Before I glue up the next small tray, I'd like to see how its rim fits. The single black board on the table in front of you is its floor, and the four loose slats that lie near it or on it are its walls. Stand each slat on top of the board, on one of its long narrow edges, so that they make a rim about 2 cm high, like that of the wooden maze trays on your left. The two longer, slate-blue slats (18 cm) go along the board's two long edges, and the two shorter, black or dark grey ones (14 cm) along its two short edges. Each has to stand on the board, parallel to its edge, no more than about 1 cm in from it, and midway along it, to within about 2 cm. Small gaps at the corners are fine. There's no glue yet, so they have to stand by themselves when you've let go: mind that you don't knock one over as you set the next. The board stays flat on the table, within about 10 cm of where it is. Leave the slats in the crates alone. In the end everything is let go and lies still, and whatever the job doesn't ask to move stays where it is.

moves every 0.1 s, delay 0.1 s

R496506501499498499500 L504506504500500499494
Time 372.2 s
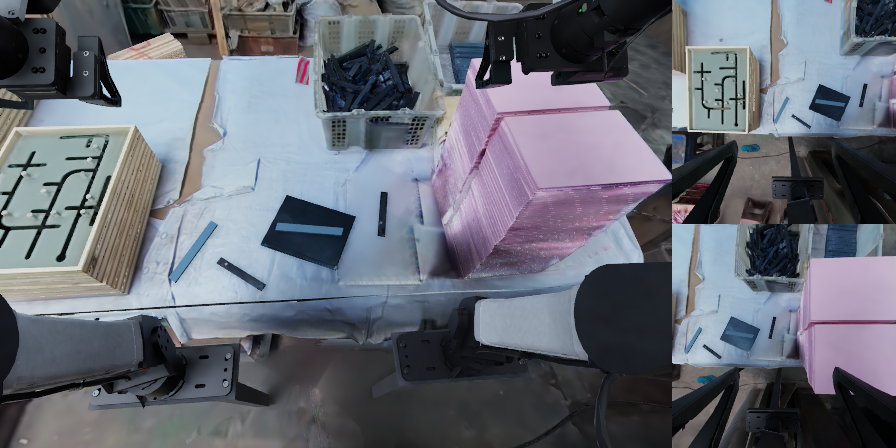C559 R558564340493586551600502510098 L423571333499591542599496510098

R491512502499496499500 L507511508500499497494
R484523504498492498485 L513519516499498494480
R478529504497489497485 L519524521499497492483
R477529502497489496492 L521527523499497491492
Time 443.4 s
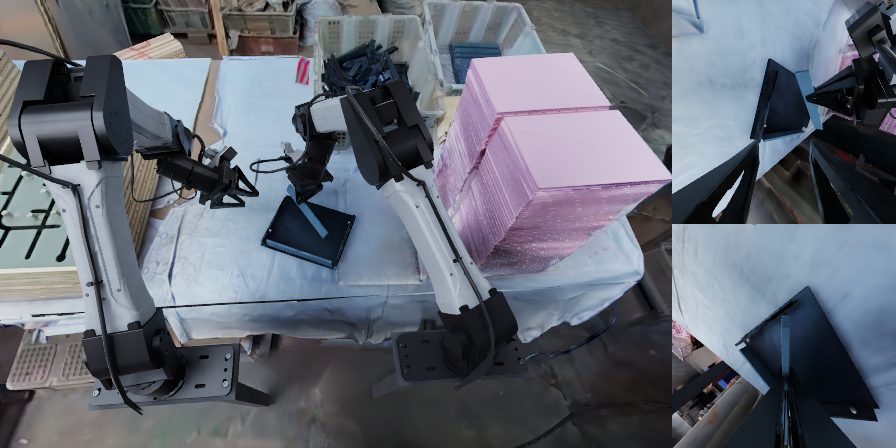C559 R481673367469593478572538558005 L455665363573568505568427509054

R505493514516475492495
R504491516516475491495
R504491517516475491495
R504492516516475491495
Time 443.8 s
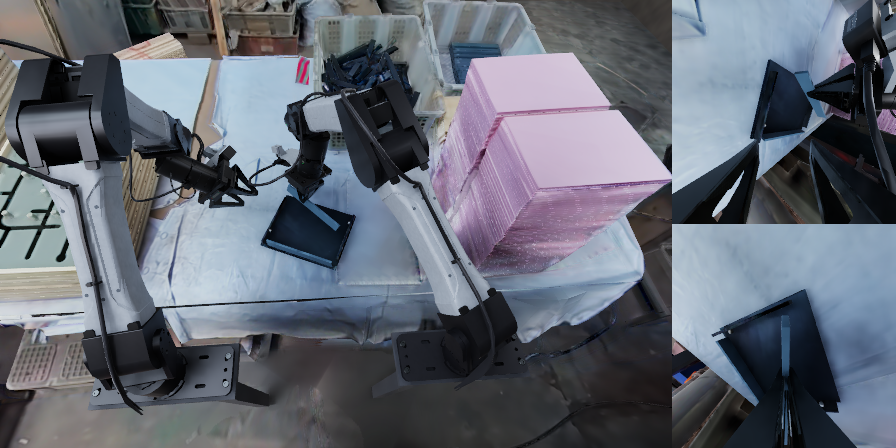C559 R482673369480597484562525575005 L455665363573568505568427509054

R505493515515475491495
R505494515515476491495
R504495515515477492495
R503499511511482493495
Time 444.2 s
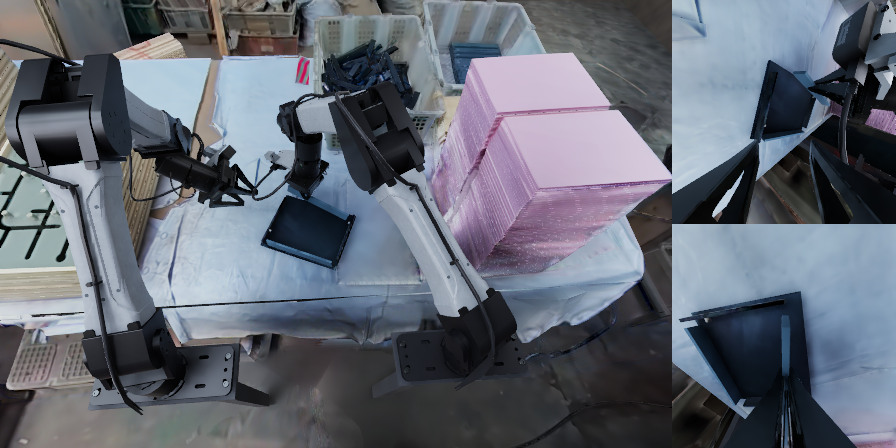C559 R484675371491599493545510589005 L455665363573568505568427509054

R503500507507488495495
R500501507506492497495
R500503504504494498495
R501505501502495497495
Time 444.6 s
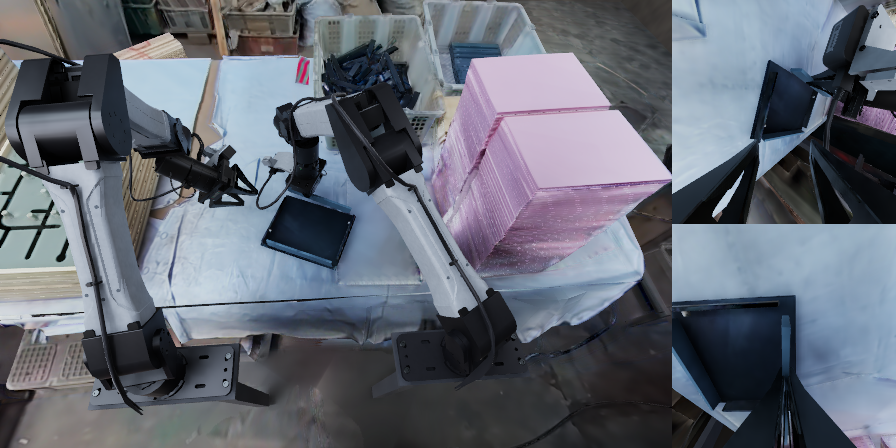C559 R484676372494600498538504592005 L455665363573568505568427509054

R501507499501496498495
R500509499501497498495
R500512498500497498495
R501512496499497498495
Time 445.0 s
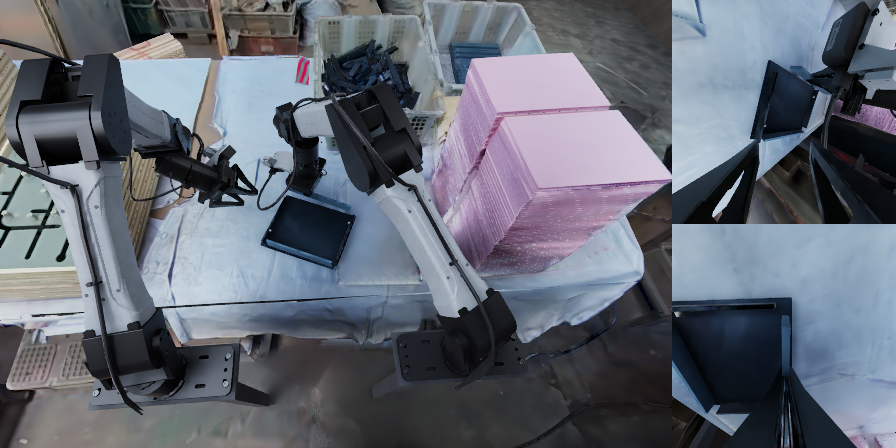C559 R484676373495600500537502593005 L455665363573568505568427509054

R501512496499497498495
R501511496499498498495
R501511496499498498495
R501511496499498498495
R501511496499498498495
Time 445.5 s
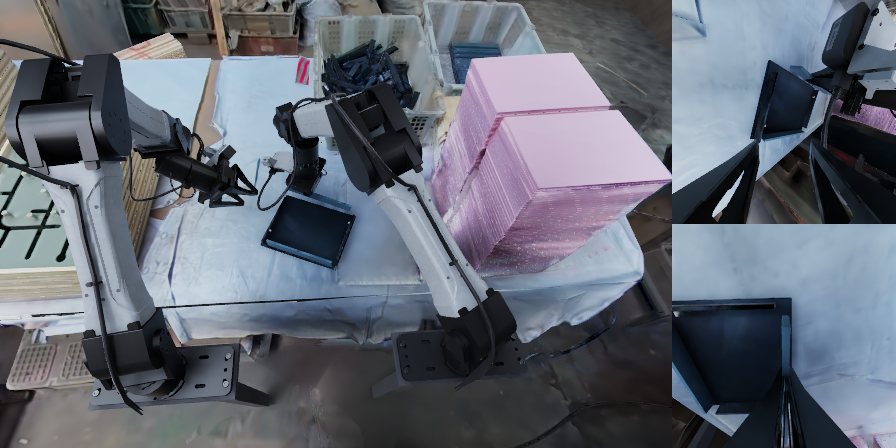C559 R485677373495600499536503593005 L455665363573568505568427509054

R501510496
R500505498
hold
hold
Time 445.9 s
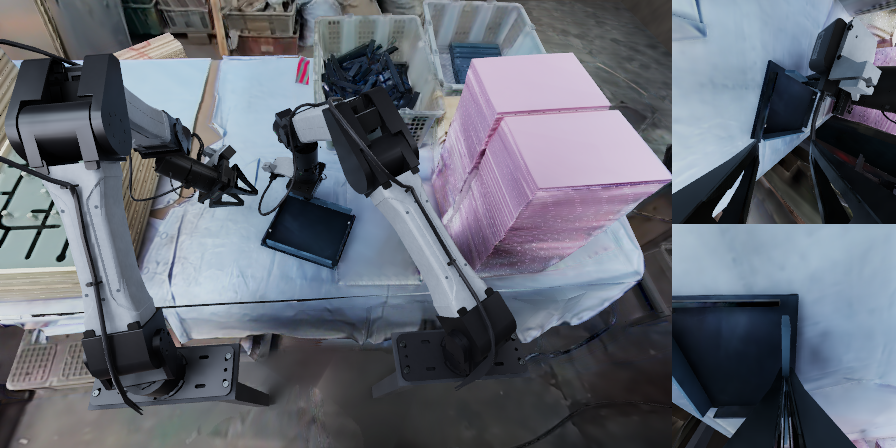C559 R485679372496600499535503594005 L455665363573568505568427509054

hold
R499500503
R499500505
R498503508
R498505510500501500495
R500507507
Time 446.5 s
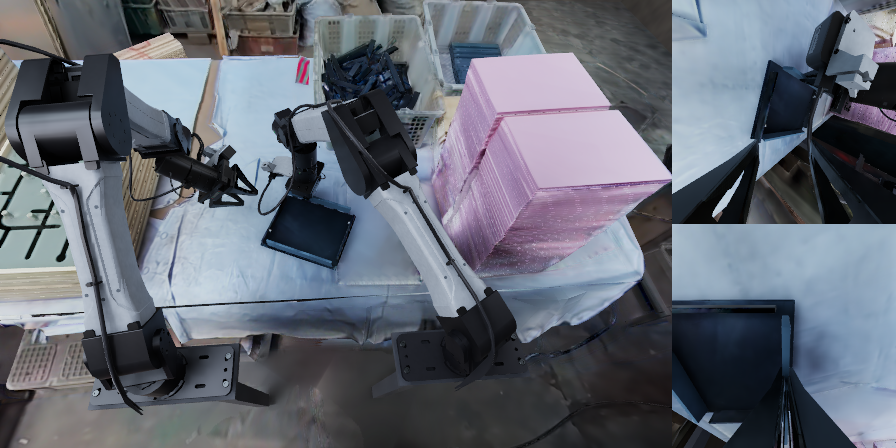C559 R483680374496600500534502594005 L455665363573568505568427509054

R502508504
R502505503
R501504504
R500503505
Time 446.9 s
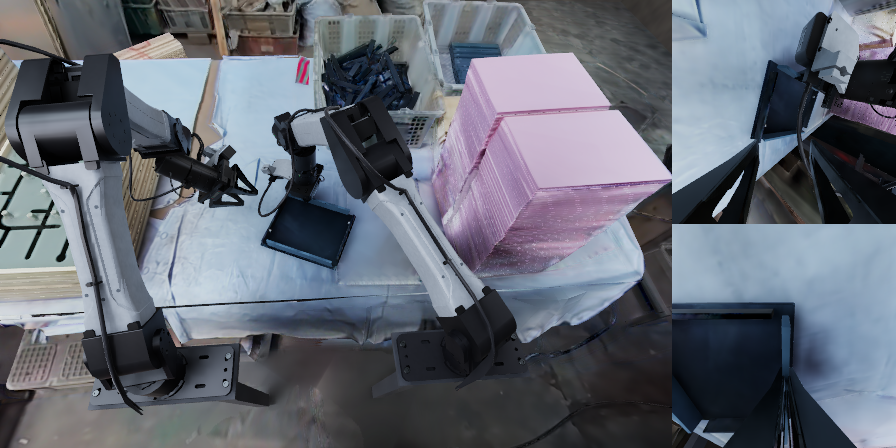C559 R483684374496600499534502594005 L455665363573568505568427509054

R501504504
R502504503
R502503503
R501502504
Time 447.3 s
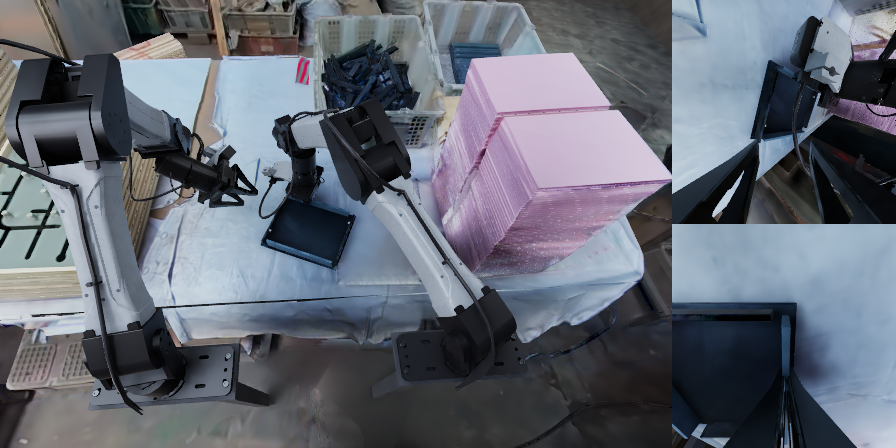C559 R484686373497600498534503594005 L455665363573568505568427509054

R500501505
R500500505
R500498506
R500498506
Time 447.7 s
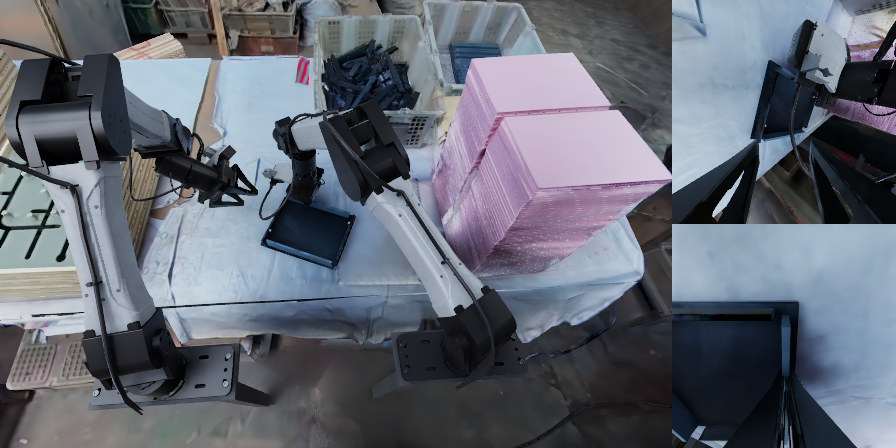C559 R484686373497600498534503594005 L455665363573568505568427509054

R500498505
R500498505
R500498504
R500499503
hold
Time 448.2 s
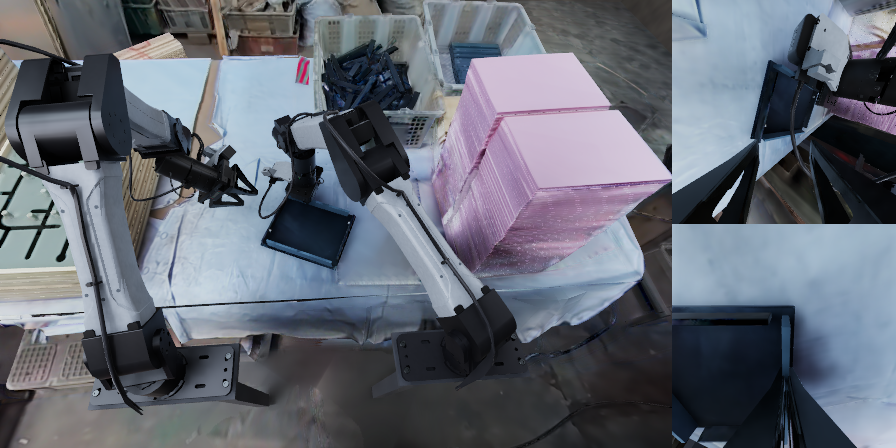C559 R483686374496600499534502594005 L455665363573568505568427509054

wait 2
R501502500
R501503500
R501503500500501500540
R501501500500501500540
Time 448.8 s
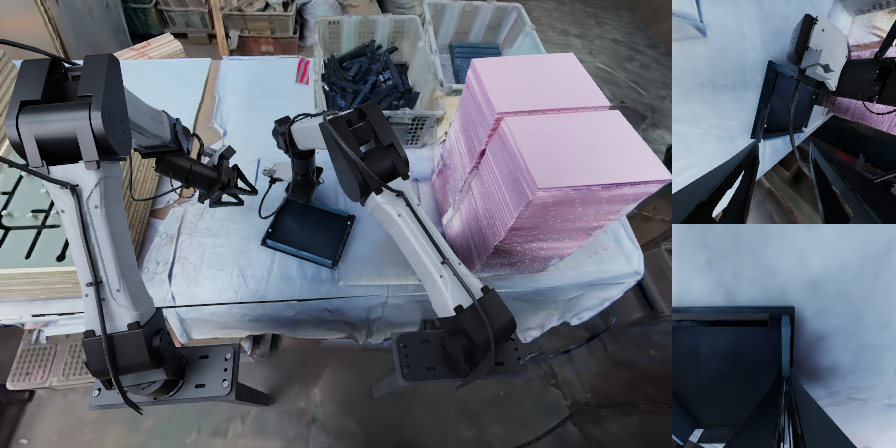C559 R483687374497600498534503594031 L455665363573568505568427509054

R500500501501501500530
R500500501501501501506
hold
R502500498
